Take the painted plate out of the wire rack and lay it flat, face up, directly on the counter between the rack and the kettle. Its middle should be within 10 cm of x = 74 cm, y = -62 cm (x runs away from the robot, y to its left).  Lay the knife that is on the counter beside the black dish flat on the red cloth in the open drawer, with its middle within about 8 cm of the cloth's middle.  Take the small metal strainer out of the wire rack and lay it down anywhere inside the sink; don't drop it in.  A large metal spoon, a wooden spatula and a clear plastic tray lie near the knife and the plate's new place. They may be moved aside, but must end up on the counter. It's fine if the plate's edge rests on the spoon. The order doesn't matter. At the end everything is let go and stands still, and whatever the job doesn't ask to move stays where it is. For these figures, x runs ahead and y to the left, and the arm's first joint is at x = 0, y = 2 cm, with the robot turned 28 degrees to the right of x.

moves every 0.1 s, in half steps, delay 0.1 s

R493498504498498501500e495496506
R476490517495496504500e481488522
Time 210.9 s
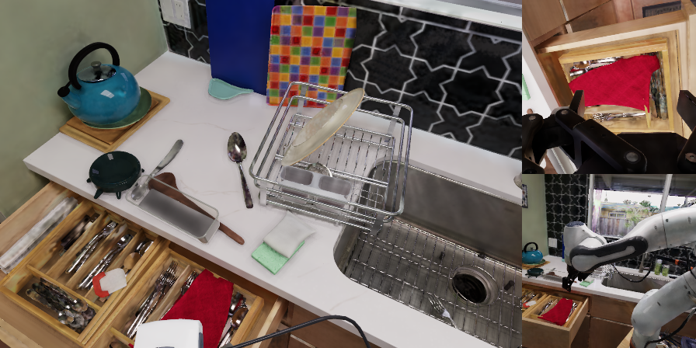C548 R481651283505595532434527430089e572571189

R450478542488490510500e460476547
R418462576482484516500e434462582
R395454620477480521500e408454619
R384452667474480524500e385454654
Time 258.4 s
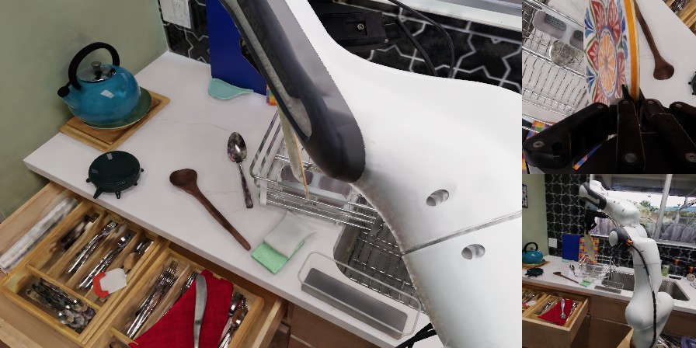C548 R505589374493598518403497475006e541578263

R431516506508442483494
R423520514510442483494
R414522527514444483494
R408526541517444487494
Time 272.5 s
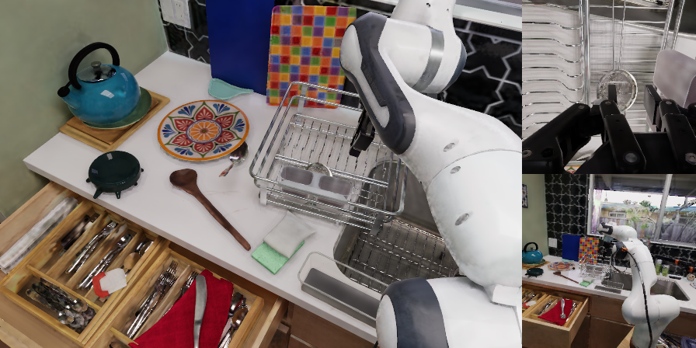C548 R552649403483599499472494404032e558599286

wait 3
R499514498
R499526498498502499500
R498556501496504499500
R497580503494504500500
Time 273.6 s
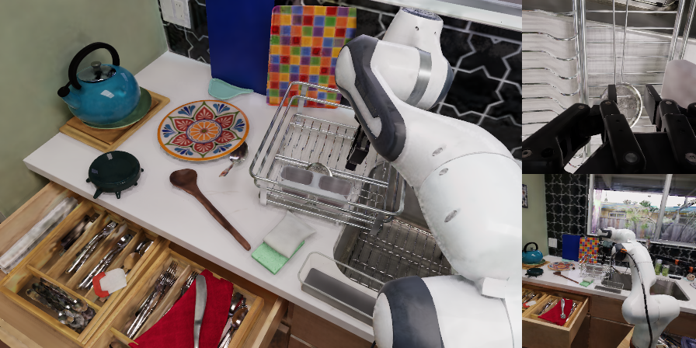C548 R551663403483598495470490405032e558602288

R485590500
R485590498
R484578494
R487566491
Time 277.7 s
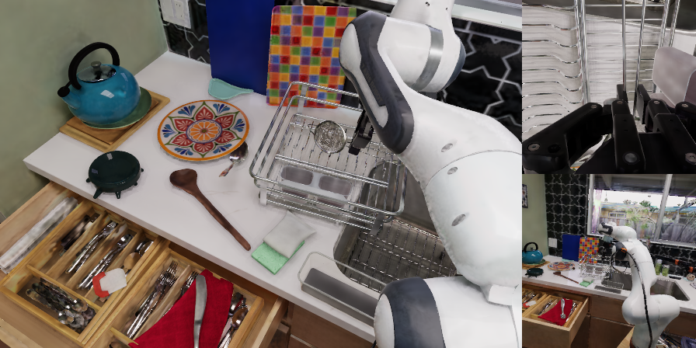C548 R551649403483599498469493405015e558599286

R499494498
R501502496
R501504496
R501504496
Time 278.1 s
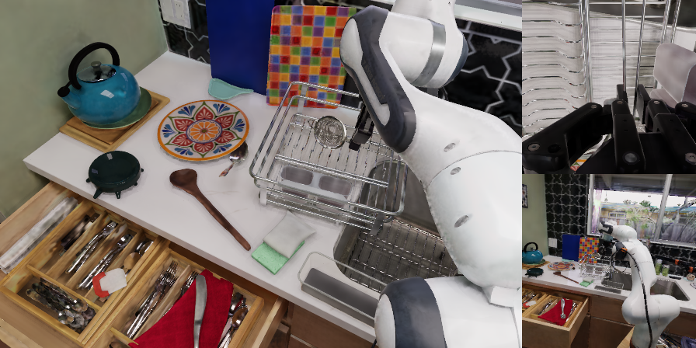C548 R551647404483599500469494405015e558599286

R501504496
R499504496
R499504496
hold
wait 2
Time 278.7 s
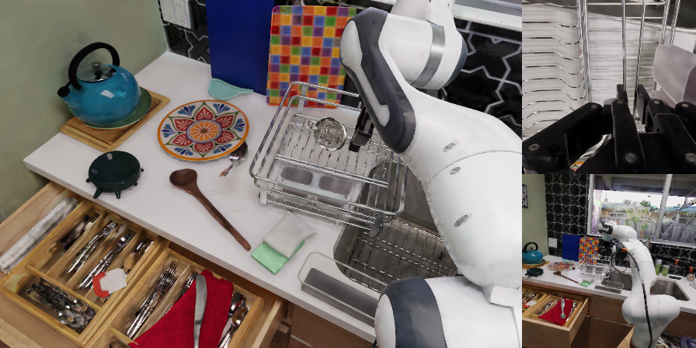C548 R551648403483599499469494405015e558599286

hold
hold
hold
hold
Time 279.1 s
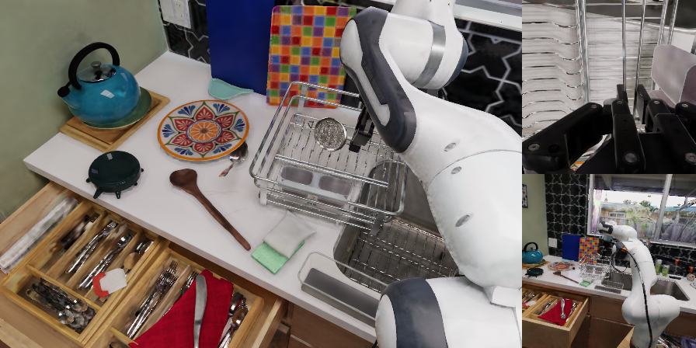C548 R551647403483599499469493405015e558599286

hold
hold
hold
hold
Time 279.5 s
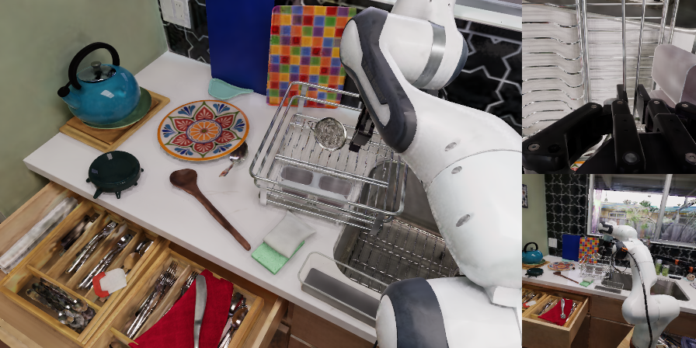C548 R551647403483599499468494405015e558598286

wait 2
R507500496500506500490
R516500491500510500490
R538498479500526500490
R556496465498538499490
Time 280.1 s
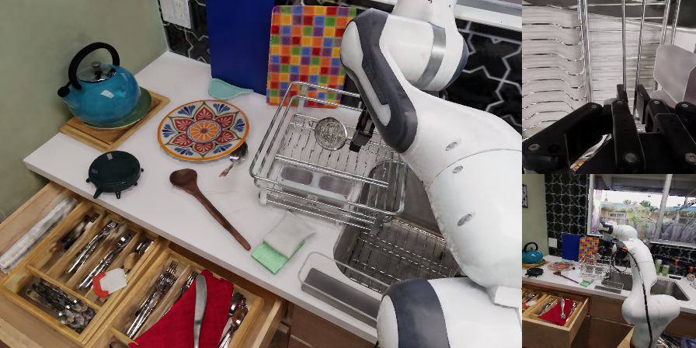C548 R552648403483599500466494406015e558597284

R571494452498550499490
R577494442498556501490
R578494438497558503490
R575496434497560503490
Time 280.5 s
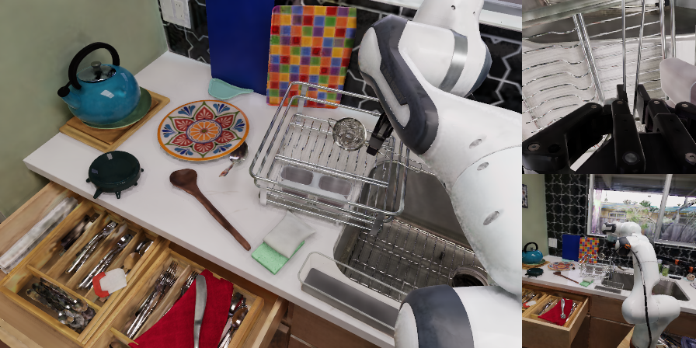C548 R562647400485599504446495416015e560589278

R573496435497560505490
R571498438499560504490
R571498438499560504490
R572498439499560504490
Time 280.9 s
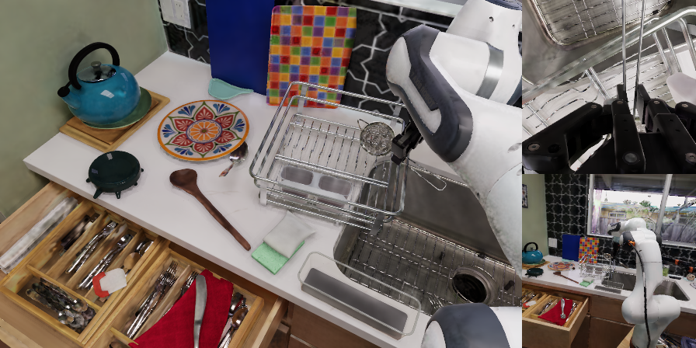C548 R576647391488599507422495438015e561581268

R571496442499560504490
R571496444499560504490
R572494446501560504490
R574494447501560504490
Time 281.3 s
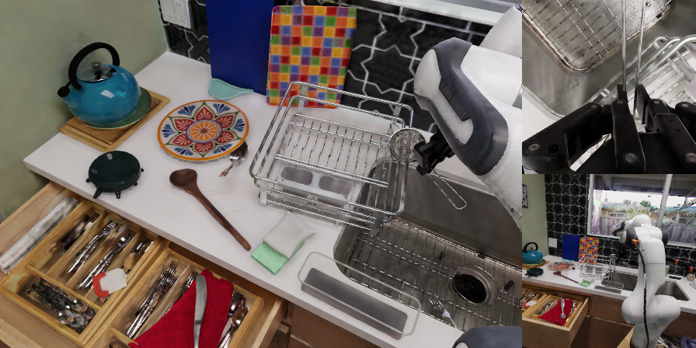C548 R587646383490599510407494463015e562576261

R571502450501558502490
R570510453499556502490
R563528459499550502490
R559544466499546502490
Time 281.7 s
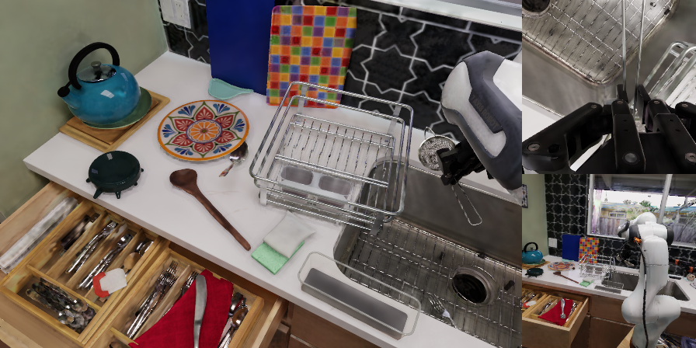C548 R596647378491599512401493486015e563573256

R550564473499540502490
R544576479499536504490
R529558485499526504490
R521562492502520506490
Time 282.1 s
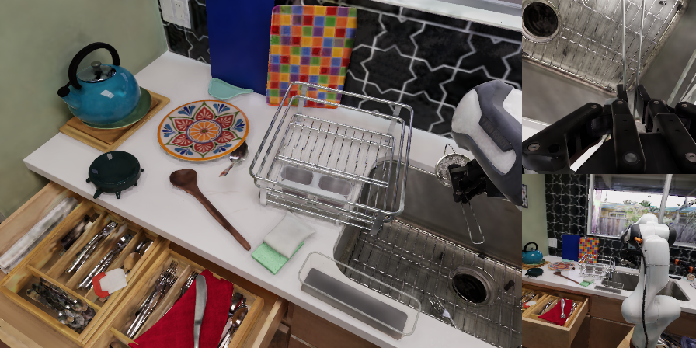C548 R603657373493599513400492505015e564572254

R517568501502518506490
R516574504502516508490
R517586508500514508490
R515592510500512508490
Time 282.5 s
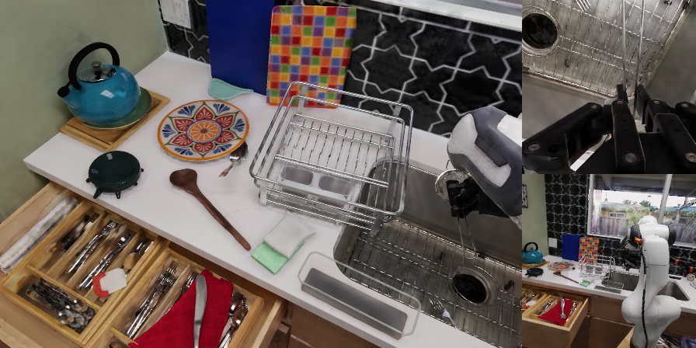C548 R604669371491599513401489513015e564573255

R517596514502510508490
R515576514502508506490
R515576514502506506490
R513578517502504506490
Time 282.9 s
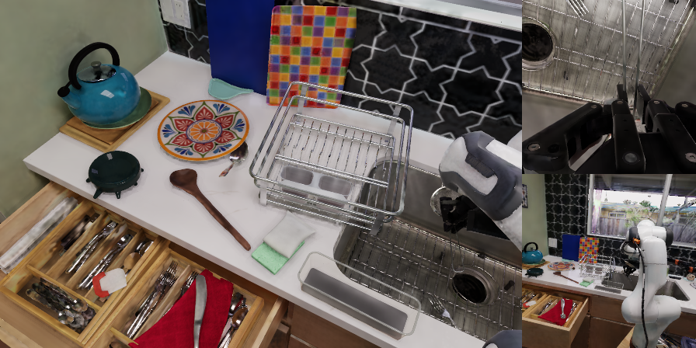C548 R605681371489599513402487517015e565575259

R513588517502504508490
R513574517504502505490
R513580517504502505490
R511582518504504505490
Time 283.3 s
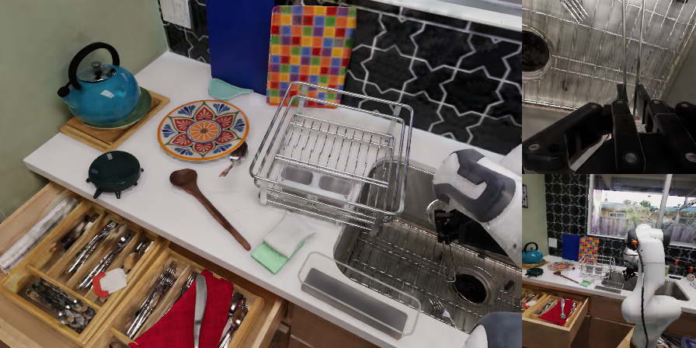C548 R606692371488598514403485520015e566578264

R509590518502504508490
R511576518502504508490
R512580519502502508490
R514584521504504507490
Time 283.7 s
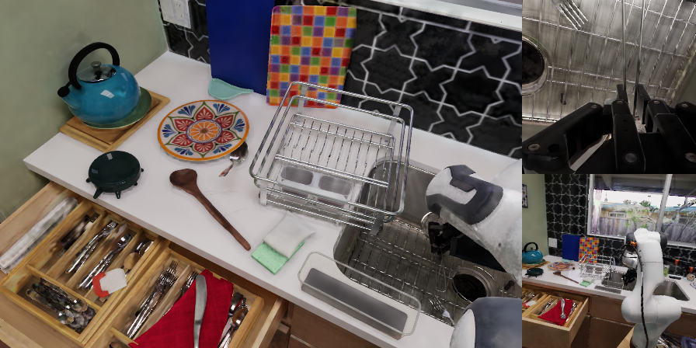C548 R605704371486598514404483522015e567582269

R513592523504504507490
R513578523504502505490
R514582525502502506490
R514584527504502505490
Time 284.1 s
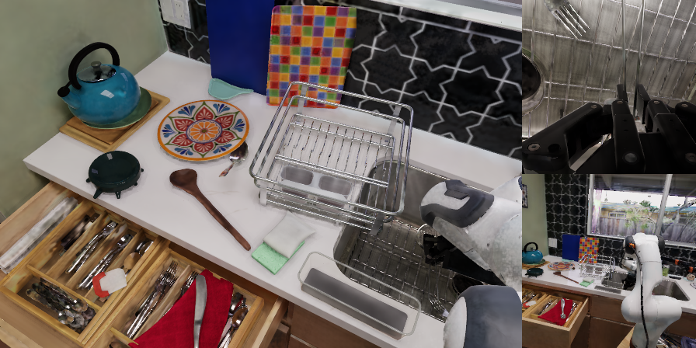C548 R606717371484598514405480525015e569587274

R515586531504504507490
R517588530504504507490
R518590532504502505490
R518574532504500505490
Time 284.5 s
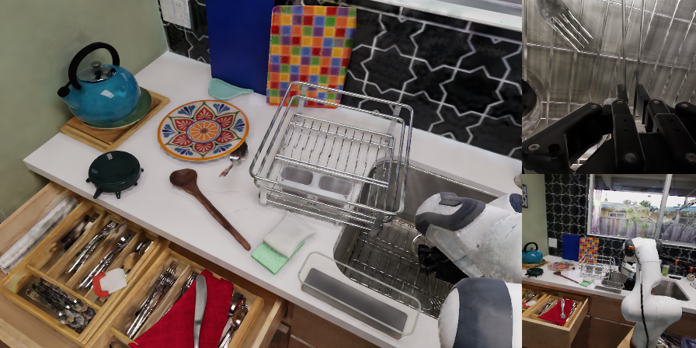C548 R606728370482597514406478527015e572593279

R516562533
R513542532
R513528532
R513516530
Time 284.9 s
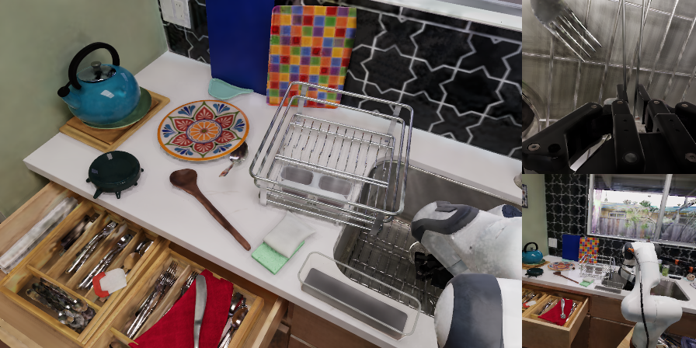C548 R606737371481597514406478527015e574598283

R512510528
R512506526505500503525
R512506526505500503525
R511506522504500501525
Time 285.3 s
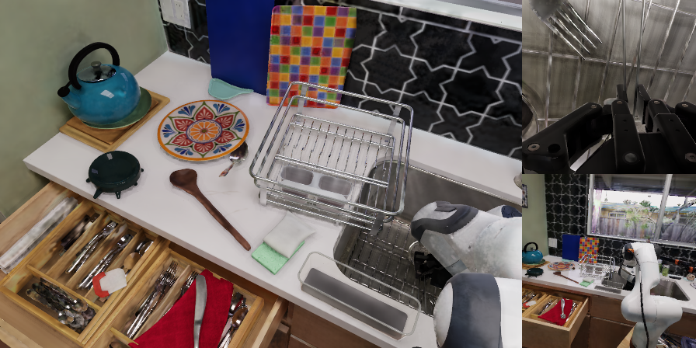C548 R607738372481597515406477527019e574599284

R506506515502500501516
R502492506500498500507
R498476501
R497434497
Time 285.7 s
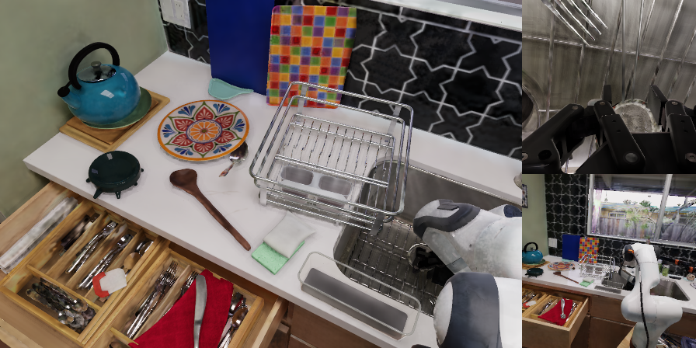C548 R608738375481597517406477526040e575600284

R493398492497496497500
R493360483497494497500
R490338474494494493500
R487330464492496494500
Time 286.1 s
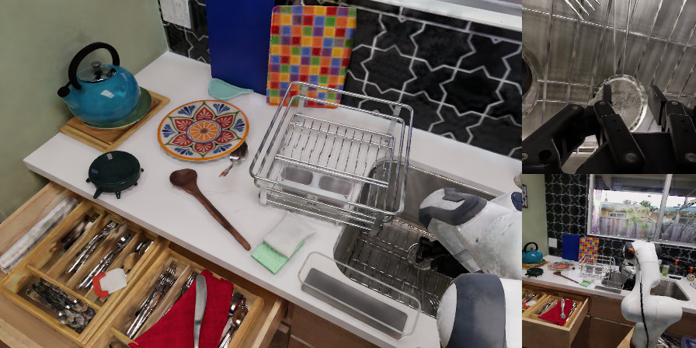C548 R609724379481596519405477522040e573595280

R485332454492498494500
R484336451492500494500
R483342449492500494500
R485350448490500493500
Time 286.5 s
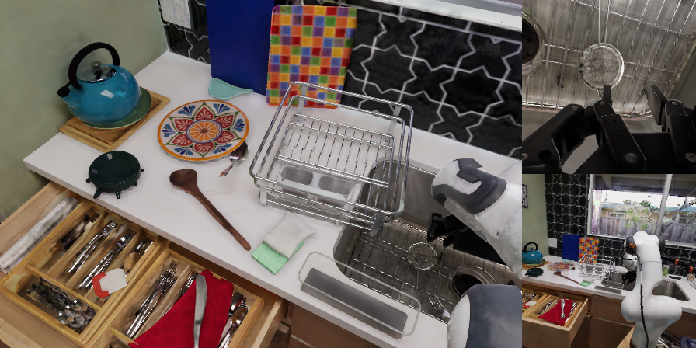C548 R609703379483597519404480519040e570586273

R483358449490500495500
R486388452490502495500
R488416458493502496500
R491454463491504496500
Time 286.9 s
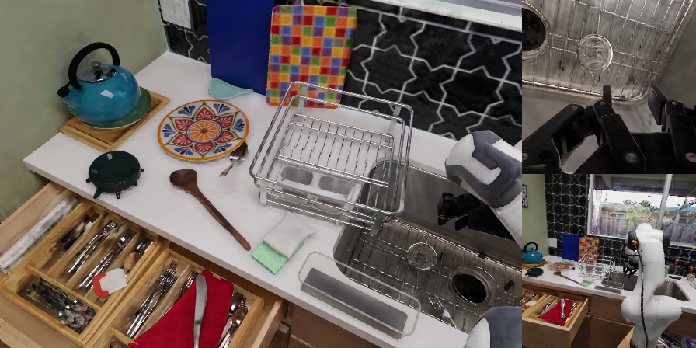C548 R608683377485597518403482517040e567579265

R494480464491504498500
R495496468491504498500
R495498468491504498500
R495498470491504498500
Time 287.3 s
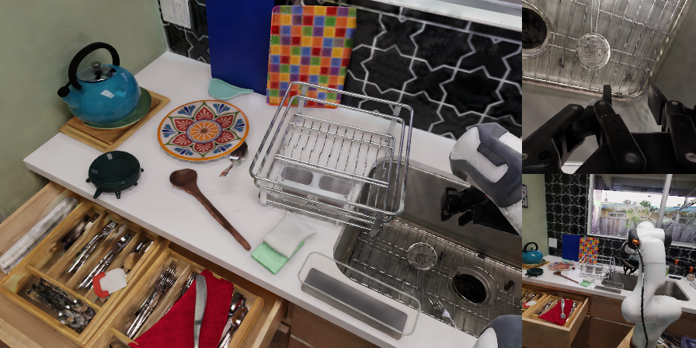C548 R608679377485597518403482517040e567577262

R495498470491504498500
R495496474493504498500
R494496479
R494496485
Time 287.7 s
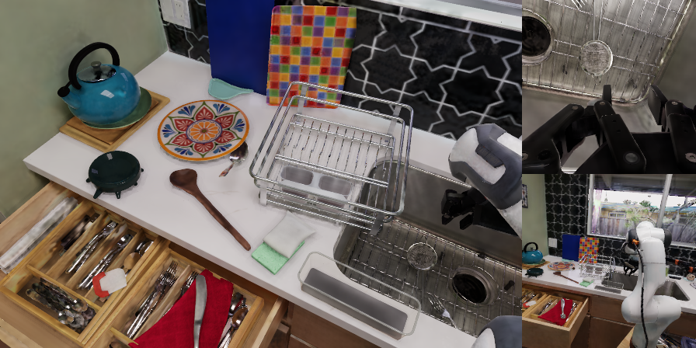C548 R608679374486598515403484519040e566577262

R497496490
R499498496
hold
hold
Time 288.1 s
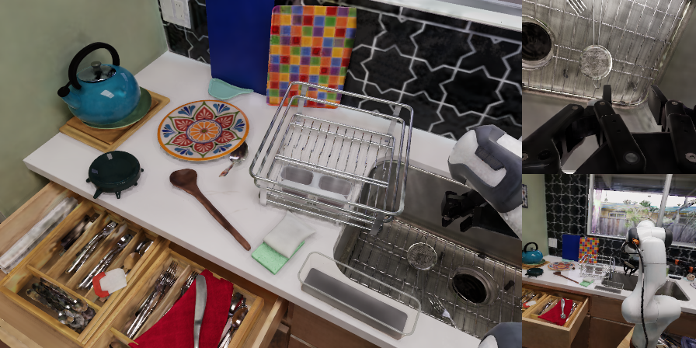C548 R607678372487598514403484520040e565576260

R501502504
R501502504
R501502504
R501502504
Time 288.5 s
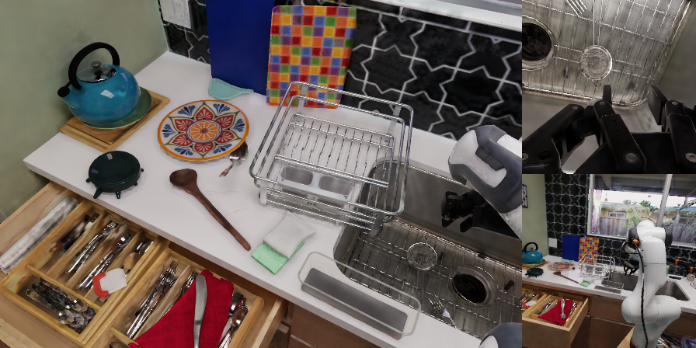C548 R607678372487598514403484520040e565576260

R501502504
R501502504
R501502504
R501502504
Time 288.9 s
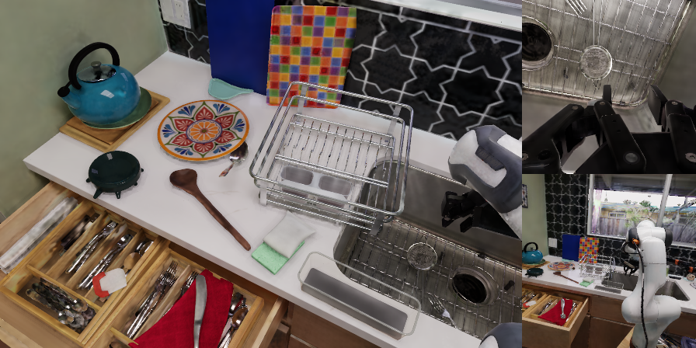C548 R607678372487598514403484520040e565576260

R501502504
R501502504
R501502504
R501502504
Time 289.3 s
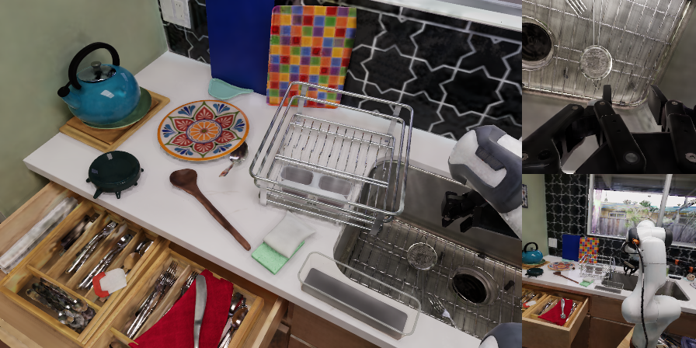C548 R607678372487598514403484520040e565576260

R501502504
R501500504
R501500504
R501500504
R501498504
done
